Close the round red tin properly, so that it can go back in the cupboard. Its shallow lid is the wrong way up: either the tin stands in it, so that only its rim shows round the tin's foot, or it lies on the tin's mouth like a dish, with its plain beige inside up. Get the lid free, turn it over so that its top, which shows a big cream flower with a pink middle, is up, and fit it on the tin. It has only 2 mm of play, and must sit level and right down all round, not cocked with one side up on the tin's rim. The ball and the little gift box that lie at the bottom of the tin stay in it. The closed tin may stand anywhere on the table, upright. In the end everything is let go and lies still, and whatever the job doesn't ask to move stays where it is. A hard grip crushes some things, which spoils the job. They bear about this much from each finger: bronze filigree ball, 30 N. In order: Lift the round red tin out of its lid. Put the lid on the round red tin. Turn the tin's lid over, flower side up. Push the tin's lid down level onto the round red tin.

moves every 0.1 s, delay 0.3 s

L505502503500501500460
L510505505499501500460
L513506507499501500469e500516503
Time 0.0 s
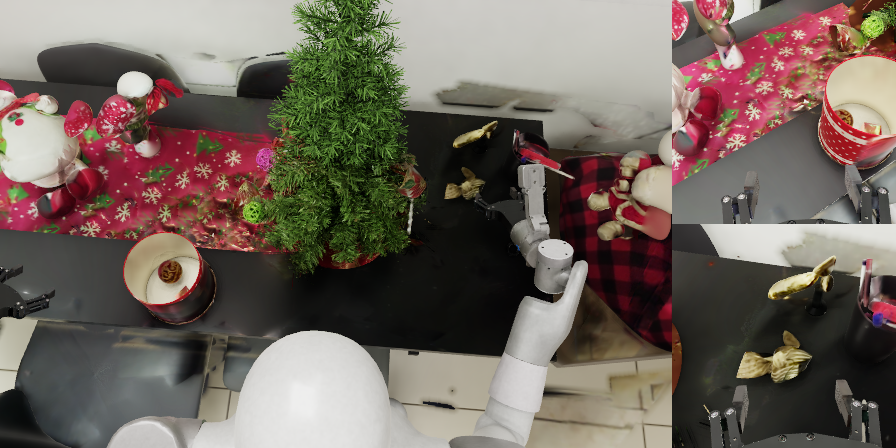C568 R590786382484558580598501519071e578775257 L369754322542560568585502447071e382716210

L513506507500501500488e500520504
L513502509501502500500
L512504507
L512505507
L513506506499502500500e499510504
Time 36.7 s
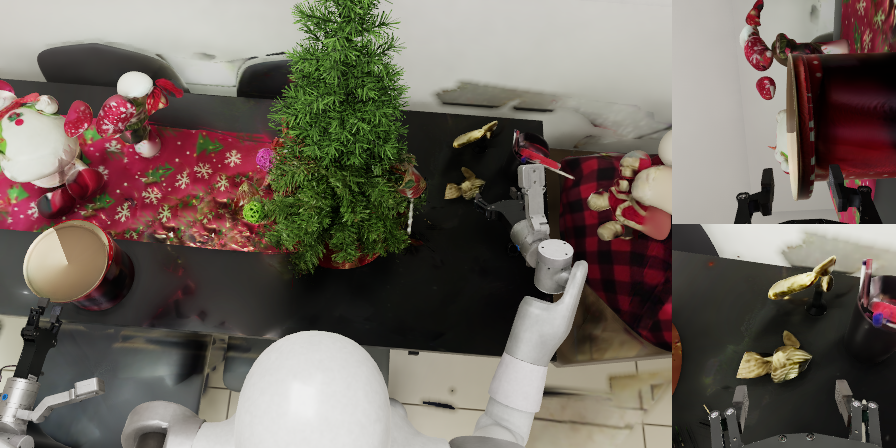C568 R590786382484558580598501519071e578775257 L366779318512503599504600496046e423769213

L502501508e488489490
L503505503
L502502501500501501460
L500501500500500501460e496496496
L500500500500500500466e496496496
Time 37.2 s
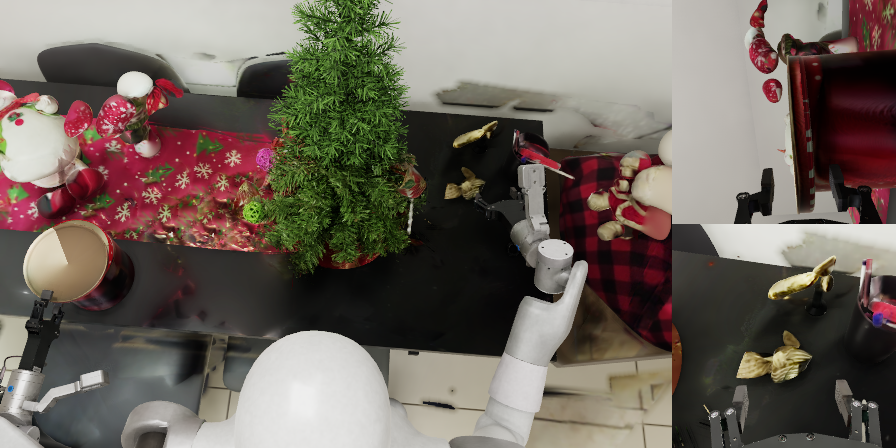C568 R590786382484558580598501519071e578775257 L366779322513500599501600500046e420768212

L501501499499501500485
L501501500500501500486
L500500500500500500486
L500494500
L500488500
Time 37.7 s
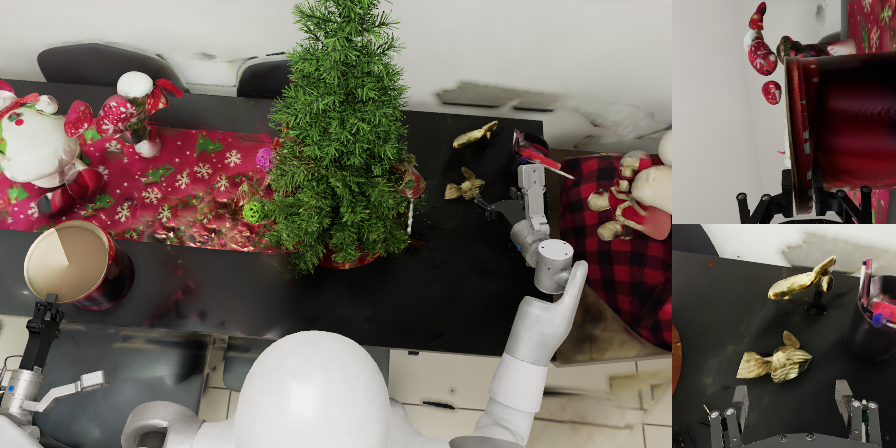C568 R590786382484558580598501519071e578775257 L366780322513500599500600500015e418766211

L500485500e487482484
L500484500e483477480
L503493499
L502498499
Le496495497
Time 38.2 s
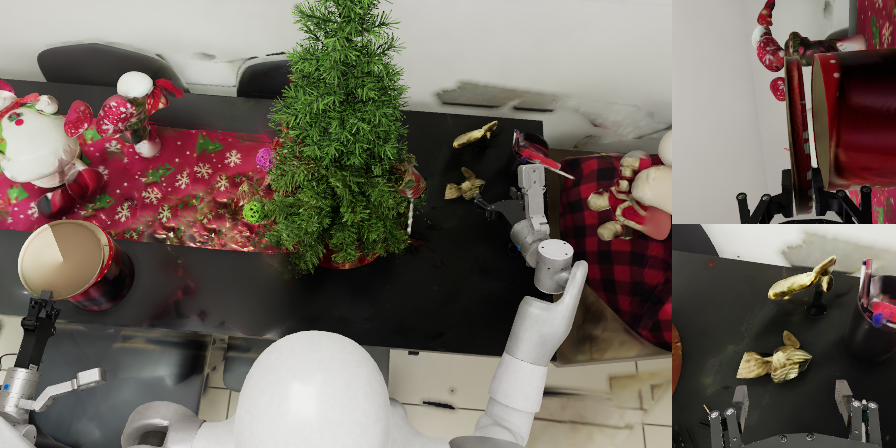C568 R590786382484558580598501519071e578775257 L366774322512499599501600501015e416763208

Le496495497
hold
L500493500500500497490
L500487500500500494490
L500486500499500495490
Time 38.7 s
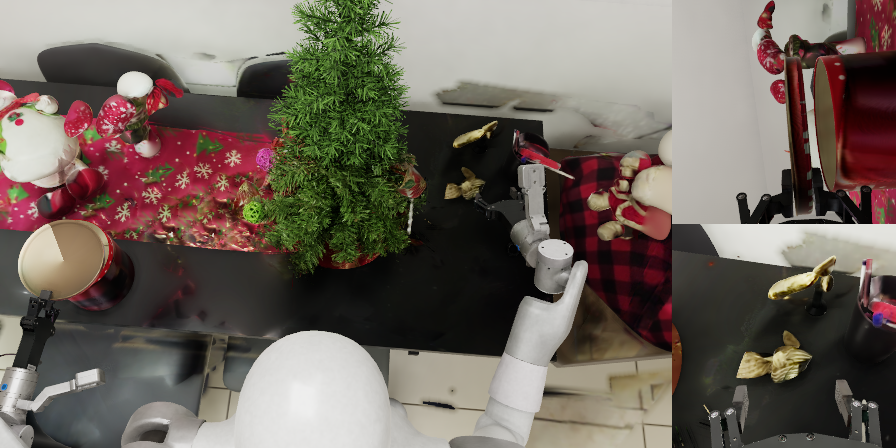C568 R590786382484558580598501519071e578775257 L366774322513500599500600500015e413758204

L500487500498500495490e484475487
L500486500498500494490e482472487
L502489499498501494490
L501493499498501496490
L499491500498500495490
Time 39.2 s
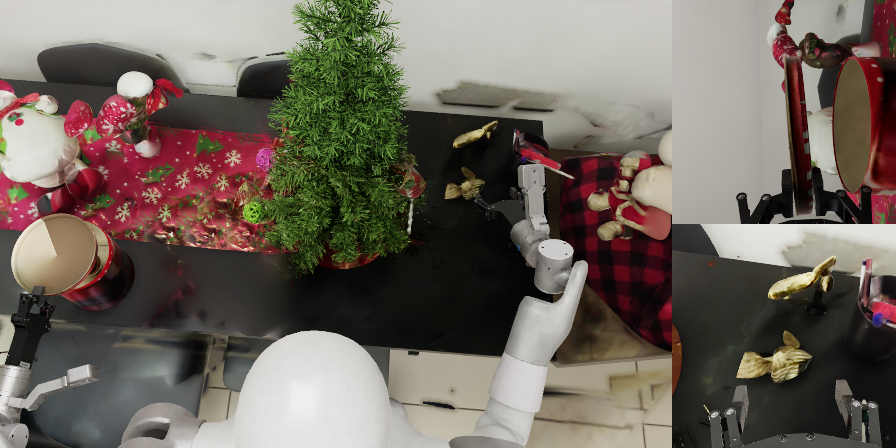C568 R590786382484558580598501519071e578775257 L366767322512499599510599500015e410753201

L499488500499500493490
L500487500498500493490
L499487500498500492490e488476493
L500489500498500493490e489477495
L500497500495500476490
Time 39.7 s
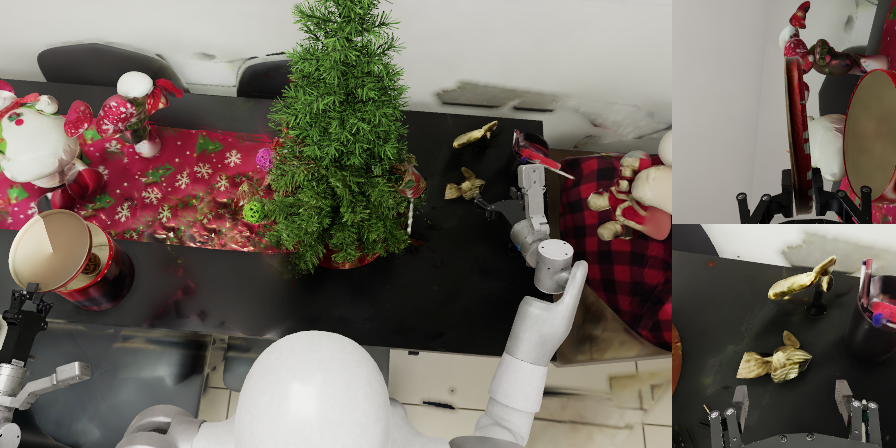C568 R590786382484558580598501519071e578775257 L366761322513499599522598498015e405745198

L501500500493501458490
L502507499490502452490
L501509498489501450490
L501510499489501448490e490480503
L503509499489502446490e499496500
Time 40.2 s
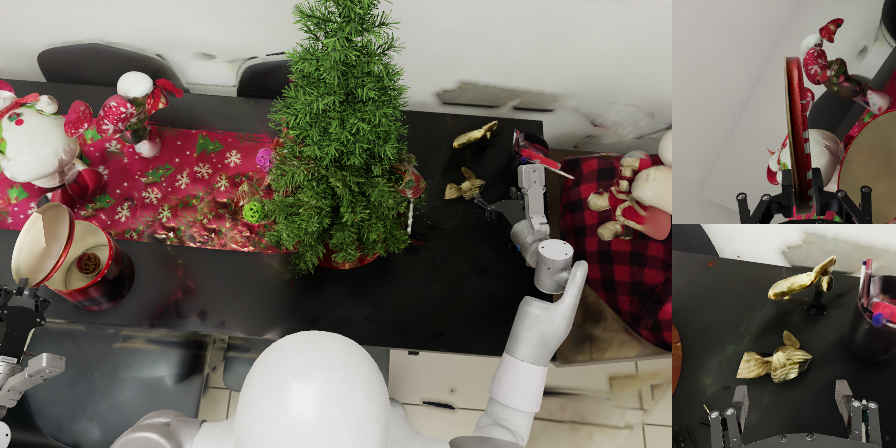C568 R590786382484558580598501519071e578775257 L365755322513497599562579494015e398731196

L502503499491501446490
L502502499492501447490
L503504500491501451490e509513495
L502504500491501453490e513520493
L499497500494499453490
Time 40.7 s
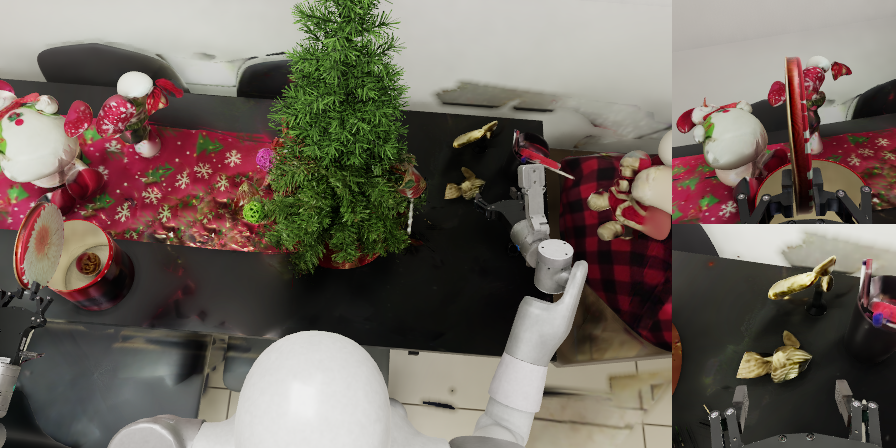C568 R590786382484558580598501519071e578775257 L365756322513499599599497487015e394722197

L500500500493500453490
L501503500492500452490e506510498
L502504500491501453490e507513498
L501506500495501470490
L501514500498501488490
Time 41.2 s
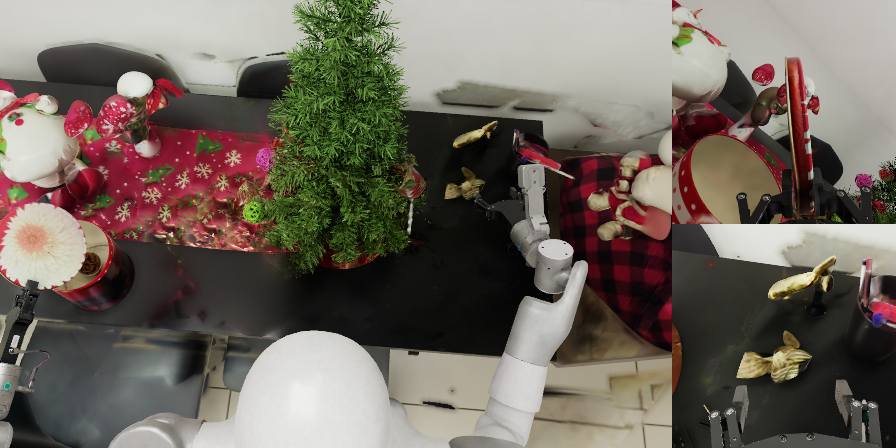C568 R590786382484558580598501519071e578775257 L365757322513500599550414494015e397727196

L501519500498500493490
L502518500498500493490e503513503
L501517500498501493490e504513503
L500516499498500493490
L501512500498500496490
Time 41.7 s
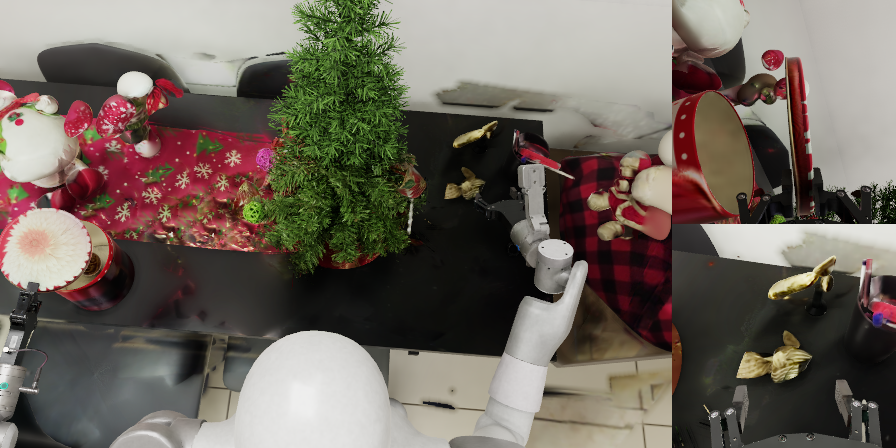C568 R590786382484558580598501519071e578775257 L366761322513499599522402496015e398731196

L502512500498501497490
L501512500499501496490
L501512500499500496490
L502512500498500496490
L502511499498501496490
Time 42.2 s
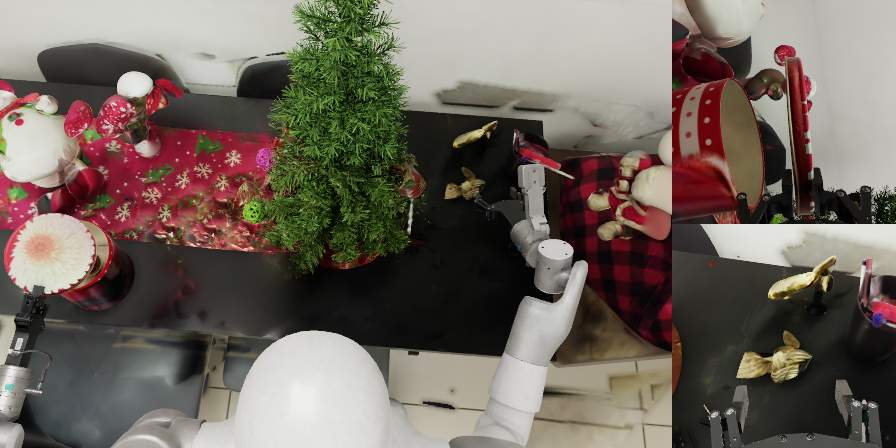C568 R590786382484558580598501519071e578775257 L366768322513499599513401498015e399735198

L501511499499501497490e502508502
L501509500499501498490e503509502
L501509500499500497490
L501508500
L501509499498500498490
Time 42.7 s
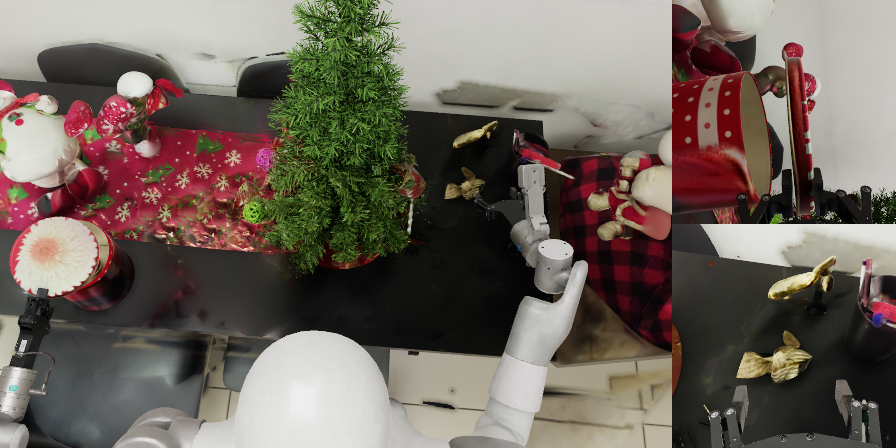C568 R590786382484558580598501519071e578775257 L366771322514499599508400498015e398737199

L501508499498501498490
L502508499499501497490
L502507500
L502508500499500498490
L501508500498501498490
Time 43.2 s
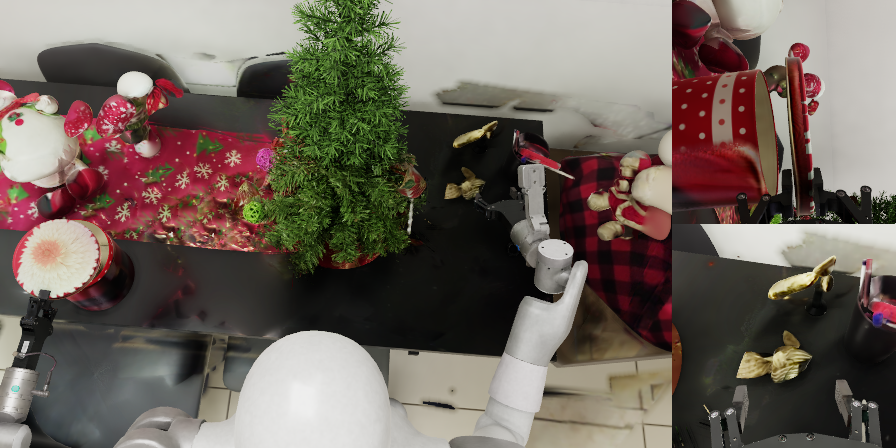C568 R590786382484558580598501519071e578775257 L366774322513500599505400499015e399739199

L501508499498501498490
L502508500499501498490e504508501
L502508500499500497490e505509501
L500505499
L501503499
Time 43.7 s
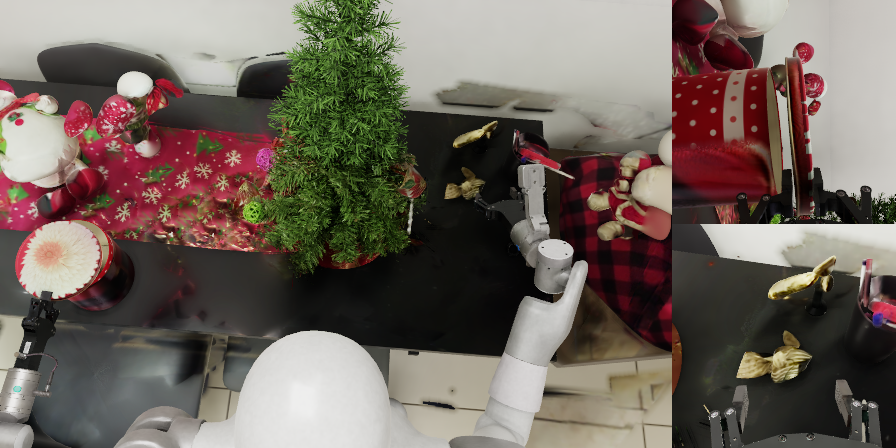C568 R590786382484558580598501519071e578775257 L366776322514500599502400499015e399740200

L502503499
L502503499
L502503499
L501502499
hold
hold
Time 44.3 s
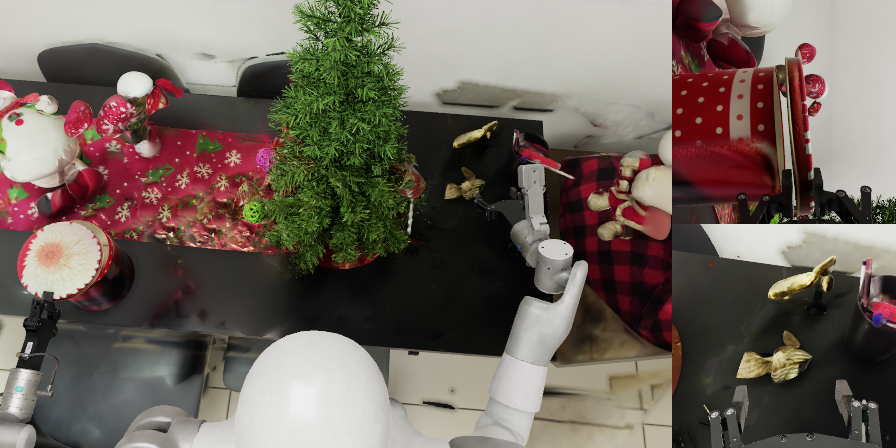C568 R590786382484558580598501519071e578775257 L366777322513499599500400499015e400742200

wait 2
L504503501
L507506502
L505504502500500500540
L501500501501500500540
L500499501501500501540
L500500501500500501530
